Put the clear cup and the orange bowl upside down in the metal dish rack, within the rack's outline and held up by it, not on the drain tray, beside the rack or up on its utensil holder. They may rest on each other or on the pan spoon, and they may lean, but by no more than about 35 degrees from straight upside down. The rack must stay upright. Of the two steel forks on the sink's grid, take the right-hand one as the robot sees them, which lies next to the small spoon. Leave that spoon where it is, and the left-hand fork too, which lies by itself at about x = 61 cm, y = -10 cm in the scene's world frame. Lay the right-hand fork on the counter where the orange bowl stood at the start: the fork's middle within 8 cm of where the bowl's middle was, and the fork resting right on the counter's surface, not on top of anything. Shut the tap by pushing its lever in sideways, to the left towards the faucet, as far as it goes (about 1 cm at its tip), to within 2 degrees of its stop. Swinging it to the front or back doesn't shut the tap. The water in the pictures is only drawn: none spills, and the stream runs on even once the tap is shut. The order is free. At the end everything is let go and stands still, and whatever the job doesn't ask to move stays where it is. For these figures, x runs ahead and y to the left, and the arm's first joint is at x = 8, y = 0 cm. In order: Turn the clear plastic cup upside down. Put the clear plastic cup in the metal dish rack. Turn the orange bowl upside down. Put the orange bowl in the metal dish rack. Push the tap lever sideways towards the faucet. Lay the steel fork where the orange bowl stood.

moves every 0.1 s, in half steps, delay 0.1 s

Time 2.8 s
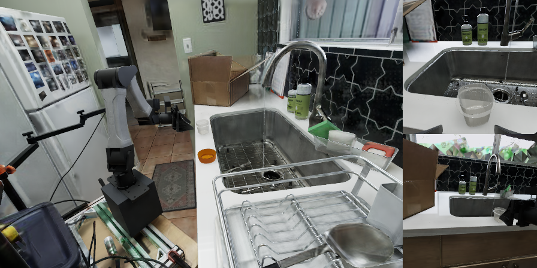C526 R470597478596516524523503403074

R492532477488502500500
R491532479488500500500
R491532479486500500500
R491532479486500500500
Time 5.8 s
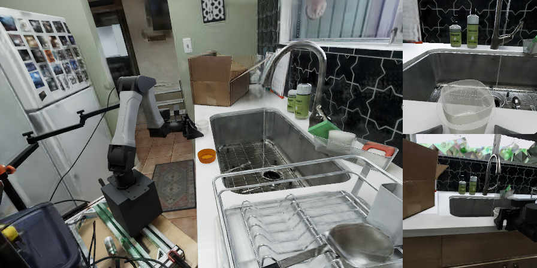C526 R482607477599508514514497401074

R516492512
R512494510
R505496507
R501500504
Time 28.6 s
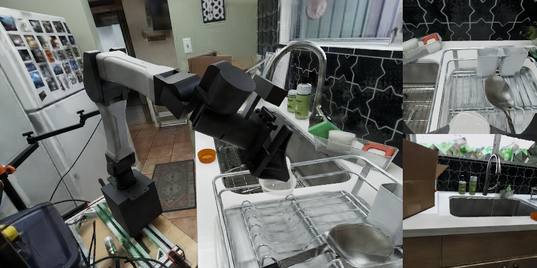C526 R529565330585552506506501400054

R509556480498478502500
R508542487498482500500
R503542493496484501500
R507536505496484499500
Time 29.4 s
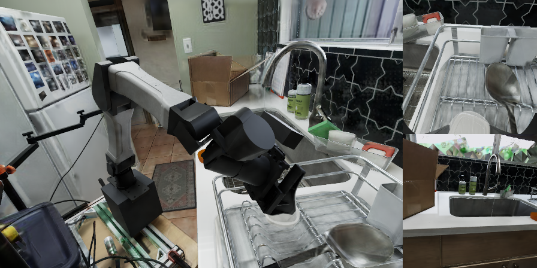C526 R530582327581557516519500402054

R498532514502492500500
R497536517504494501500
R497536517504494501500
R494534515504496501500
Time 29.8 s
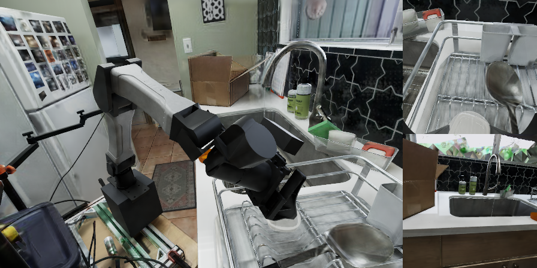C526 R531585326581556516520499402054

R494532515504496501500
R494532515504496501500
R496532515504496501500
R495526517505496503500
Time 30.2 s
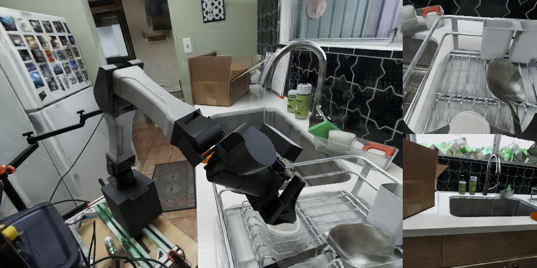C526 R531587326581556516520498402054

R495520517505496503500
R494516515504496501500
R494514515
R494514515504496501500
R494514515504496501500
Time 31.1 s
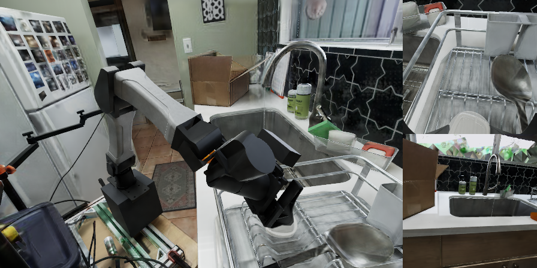C526 R530590328580557518522500402054

hold
hold
hold
R498502500500500502521
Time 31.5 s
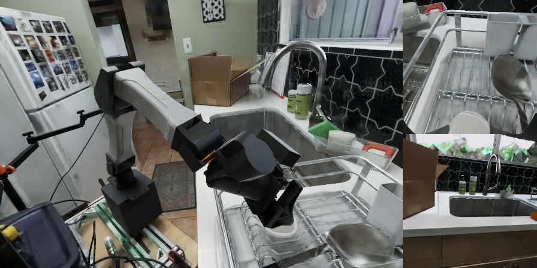C526 R530590328581556518522500402054

R498502500500500502522
R500502500500500502514
hold
hold
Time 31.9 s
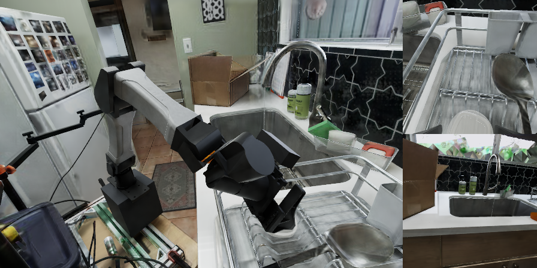C526 R529590328580557519522501402075

R504496497
R504496497
R504462497
R505428495
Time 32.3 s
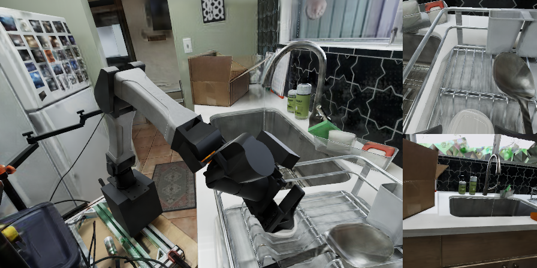C526 R528590329578559521522505403075

R511380494496508488500
R515342492492516477500
R489340530494518477500
R487364530493514479500
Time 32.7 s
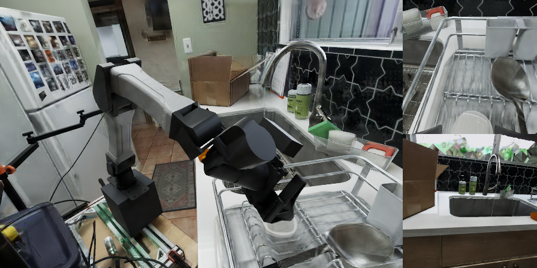C526 R528576330582555516517502402075

R471376561495514483500
R461424573500512488500
R448454583503510495500
R448458579501510494500
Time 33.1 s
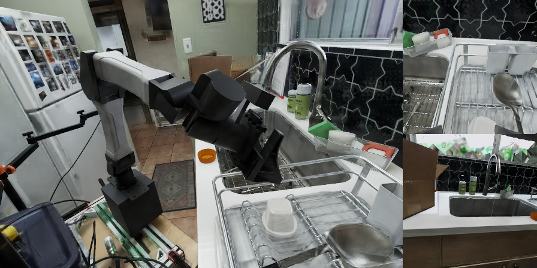C526 R523566339585552512514500401075

R462460553499508494500
R460464553499510492500
R454472558499510492500
R442480572501510492500
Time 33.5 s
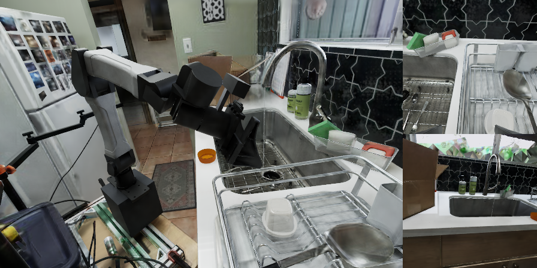C526 R516564348586551510511500401075

R460474555501508492500
R464482554501508494500
R465496560501510496500
R457510576504510499500
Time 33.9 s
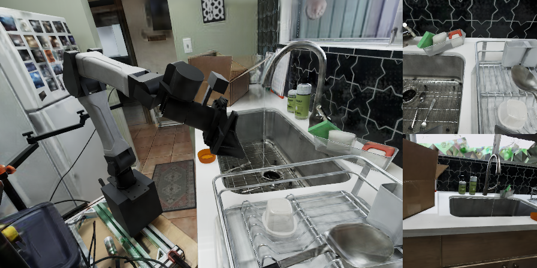C526 R509565360586550509510500400075

R468500554504510497500
R475502548504512497500
R480512554502514500500
R475524573505514503500
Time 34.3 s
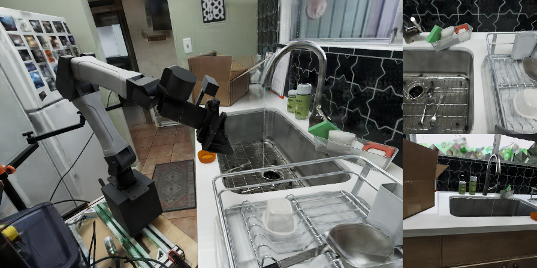C526 R506568369585552507508501400075

R482514551504512501500
R483512545502516502500
R485516549500518502500
R482524566501516504500
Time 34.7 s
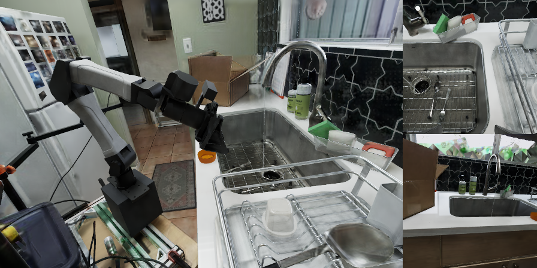C526 R503574380583556506506502400075

R487516545502516502500
R482514539500520500500
R479514544500520498500
R471520561498520498500
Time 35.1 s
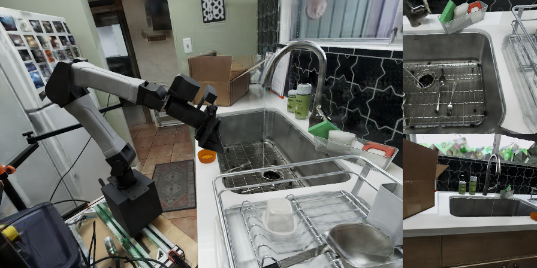C526 R501580390580560503503502400075

R478512540499518496500
R475508534499522492500
R469508537498522490500
R460514555496520490500
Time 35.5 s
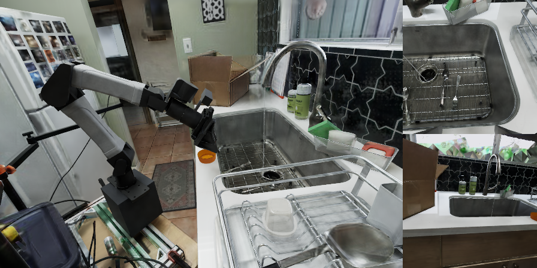C526 R496585400579562499500498400075

R473506533498520490500
R470504527500522484500
R462502530499522480500
R454506540499518480500
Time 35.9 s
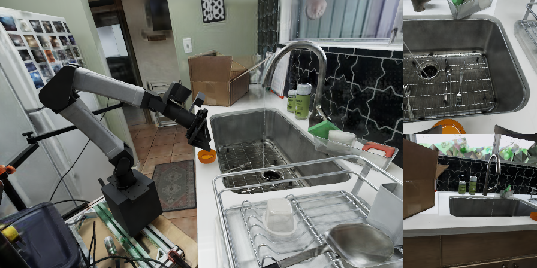C526 R490589409580560494496494400075

R451502536500520474500
R448496532503522465500
R457492521503520467500
R464498516506520463500
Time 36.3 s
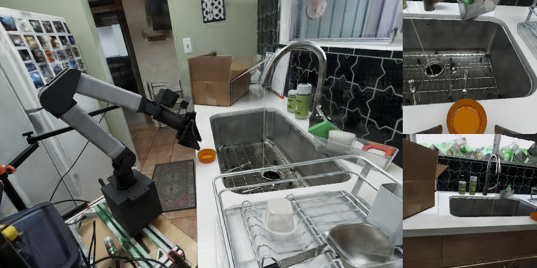C526 R480592418585552491495490401075

R470500515510520458500
R469506511508516462500
R479516495505518469500
R488518488506518473500
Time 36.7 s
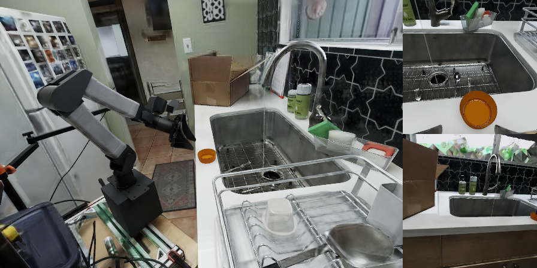C526 R475594423593536489490495401075

R492520487505514479500
R492518487503512483500
R493510491502508488500
R495506493504506489500
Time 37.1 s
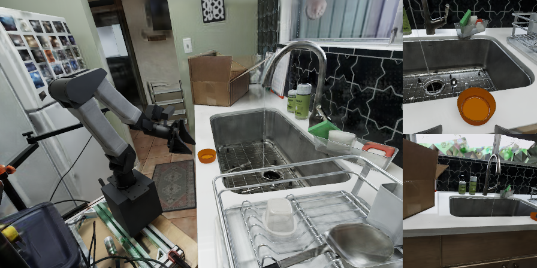C526 R474598422595528484485495401075

R497506492507506491500
R496510490505504491500
R496514490503504493500
R497510492501502496500
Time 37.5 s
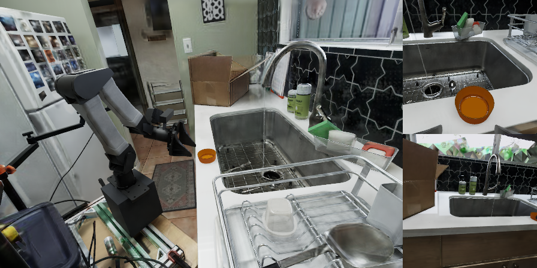C526 R474600421595524482482497402075

R497504494
R498498498
R498496498
R498496498
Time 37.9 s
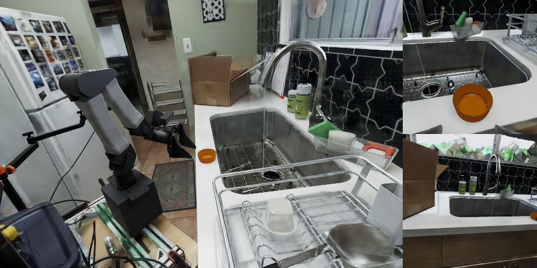C526 R474601420595524482482497402075

R498496498
R498496500
R498494502
R500494502
R500494502
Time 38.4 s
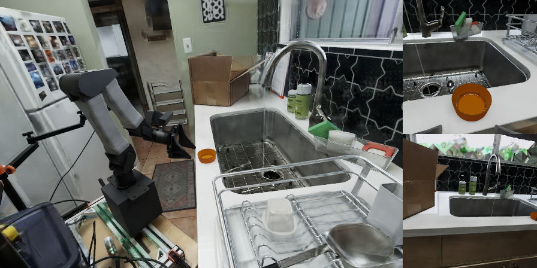C526 R474601420596523482482497402075

hold
hold
hold
hold
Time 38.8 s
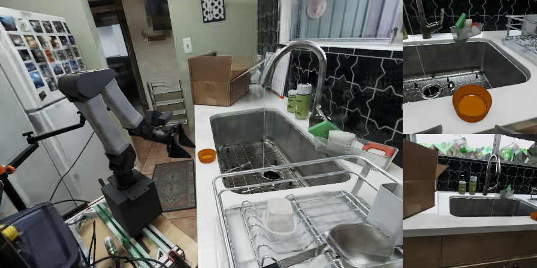C526 R474601420596523482482498402075

hold
R504504499500502498500
R508508497
R511512494497504496500
R512520486491506497500
R514522484488508498500
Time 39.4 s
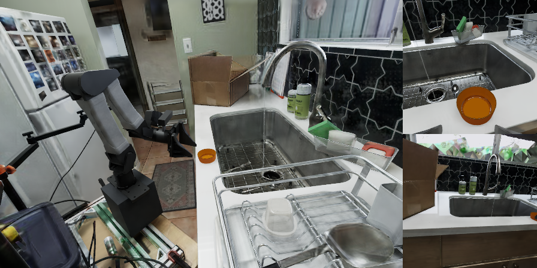C526 R476601422597520483482505402075

R517522479486508498500
R517520479486508500500
R517522477484508500500
R519520479486506500500
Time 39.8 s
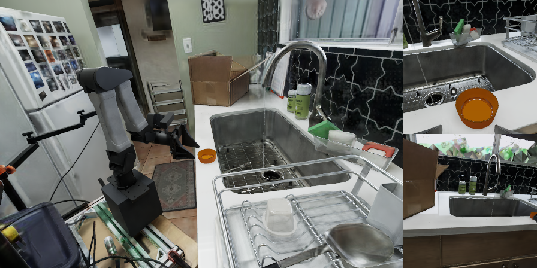C526 R479603422597516479478505403075

R519520479486506500500
R517522477484506502500
R515520479485504504500
R517516481486504504500
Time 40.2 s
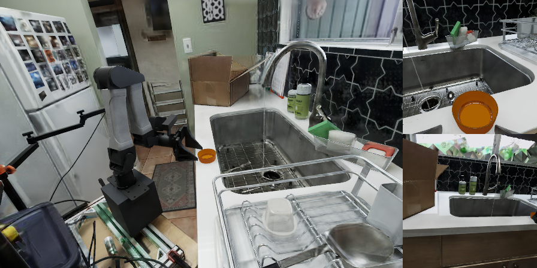C526 R481604420596514476476503403075

R518514485488502504500
R521516489490500504500
R523514490490500504500
R519514493491498505500
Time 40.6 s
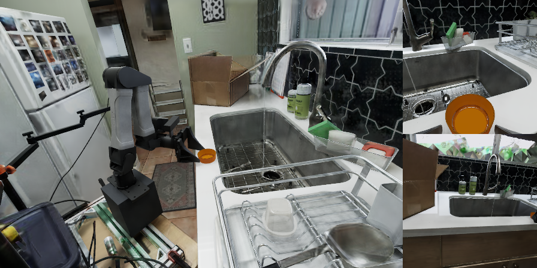C526 R483605417596512473473502404075

R520512497493498505500
R522510501494498503500
R525510502
R527510502
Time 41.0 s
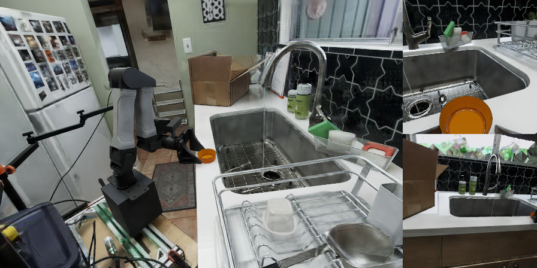C526 R485606416595512472472500404075

R525508504
R519508505
R515506508
R513506506
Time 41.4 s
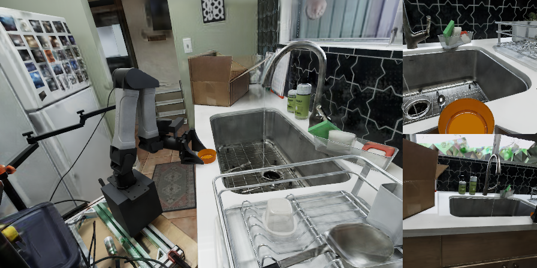C526 R487606415595513473472499404075

R513506506
R513506506
R509504505
R505502503
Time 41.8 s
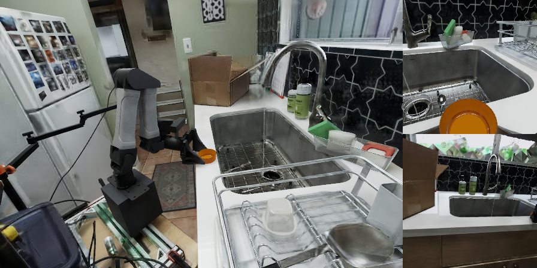C526 R488607416595513473473498404075

hold
hold
hold
hold
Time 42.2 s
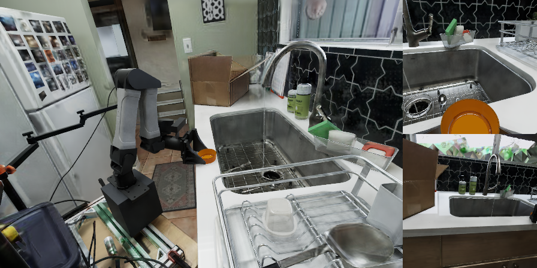C526 R488607416596513474474498404075

R500500500502500498495
R500500500502500498495
R500502498498500500490
R498502498498500502490
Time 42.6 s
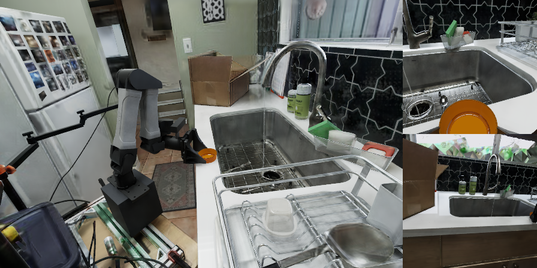C526 R488606417596512474474499404068

R498502498498500502490
R498502498498500500490
R497502496500500500495
R497502496498500500495
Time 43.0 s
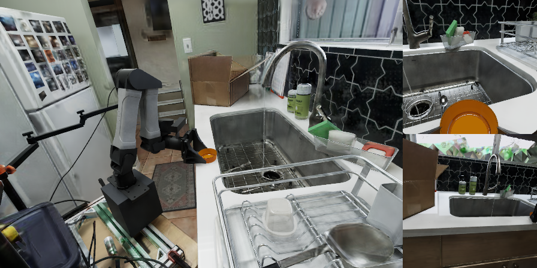C526 R489606417596512474474499404067

R497496496498500502495
R497488496499500504505
R500476502501500506500
R505466507507500505500
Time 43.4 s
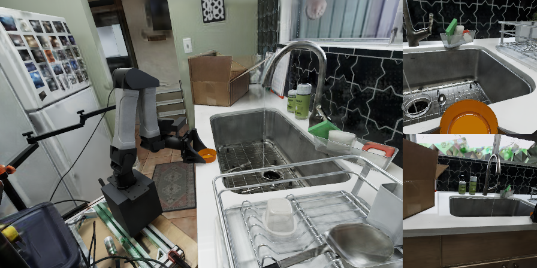C526 R488606416595515473474494404067

R509456519512500502500
R515446532518498499500
R524440561524496496500
R527442585526494498500
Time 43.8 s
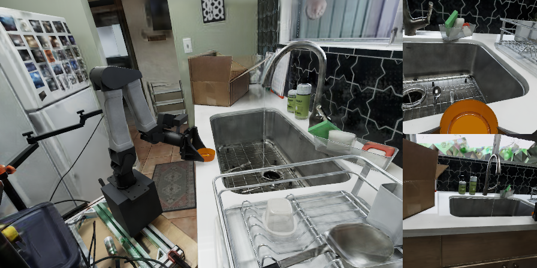C526 R488602417593524472475487404067

R524450602528492498500
R520454614528490496500
R516458613528492496500
R509460610524494498500
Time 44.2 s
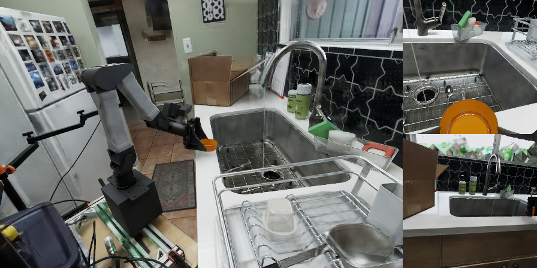C526 R490598430593528477479490403067

R503466607520494501500
R500468601520494499500
R496462602520496499500
R489460599518496501500
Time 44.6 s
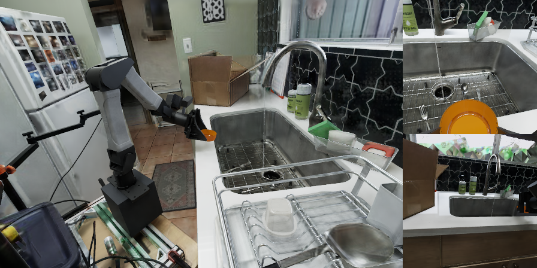C526 R489595443592534481484490402067

R489460595520496499500
R486456593520498497500
R481458586516498500500
R486468567517498495500
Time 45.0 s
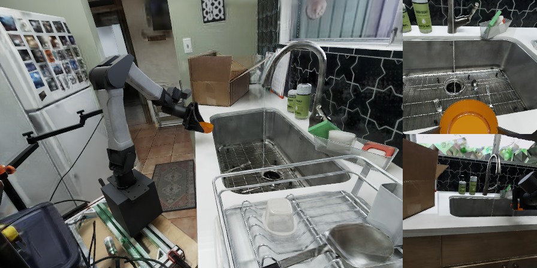C526 R486591455591538484487490401067

R497474545478484499500
R502484524430470505500
R501486518392456511500
R498486512373448514500
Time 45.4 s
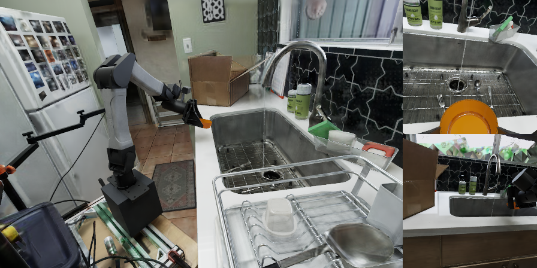C526 R486590460591539486499467405067

R499482508364444513500
R501478506362442513500
R501476506358442514500
R502474510358440514500
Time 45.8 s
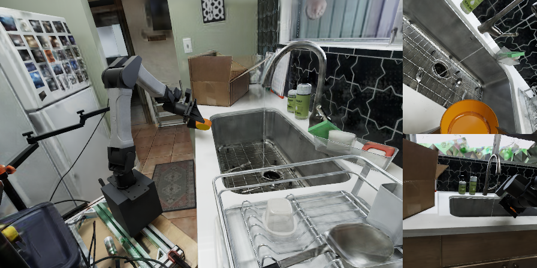C526 R485590459591539486528417451067

R502474514358440514500
R502476514356440514500
R500480510355440515500
R497486507353440515500
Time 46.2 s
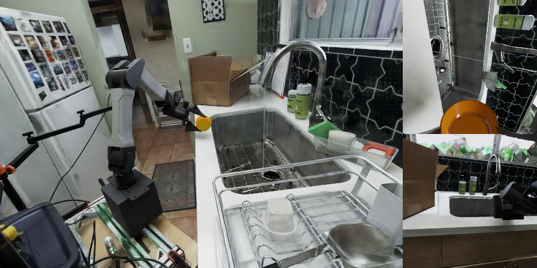C526 R486588460591539487541412523067

R497490505351440515500
R497492509348440514500
R496490511348440514500
R494486513349440516500
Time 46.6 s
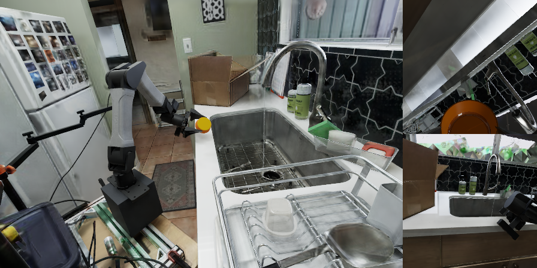C526 R487590459591539486531457585067

R494500515394456508500
R495508517441472501500
R496512515473486496500
R493512507483494497500
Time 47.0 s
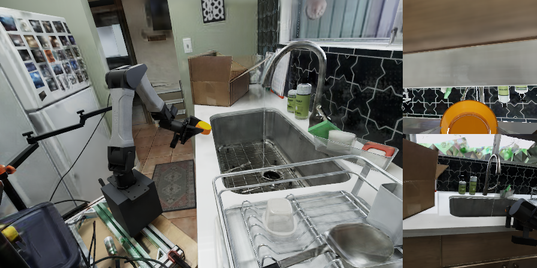C526 R487592461591538487515497599067

R492520501488496498500
R492520499493498497500
R492522501
R492522501
